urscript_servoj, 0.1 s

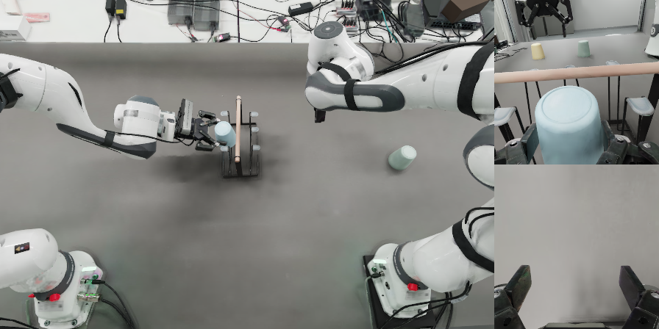R joints 19 13 9 -118 -13 125 129, 503 -283 174, -1 -15 -99, -100 3 1, 85. L joints 17 44 -52 -122 -93 148 160, 441 37 126, -1 -94 -33, -100 1 -2, 68. Camera -69 -8 1029, 40 -3 -92, -3 -100 2
servoj([0.3308, 0.2259, 0.1575, -2.0594, -0.2247, 2.1838, 2.2481]) # right
rq_move(2) # right
servoj([0.2924, 0.7609, -0.9070, -2.1311, -1.6283, 2.5828, 2.8005]) # left
rq_move(50) # left

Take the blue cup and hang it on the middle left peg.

servoj([0.2584, 0.1899, 0.1335, -2.1199, -0.1647, 2.2579, 2.0961]) # right
rq_move(0) # right
servoj([0.2795, 0.8028, -0.8931, -2.1096, -1.6413, 2.5813, 2.8208]) # left
rq_move(171) # left
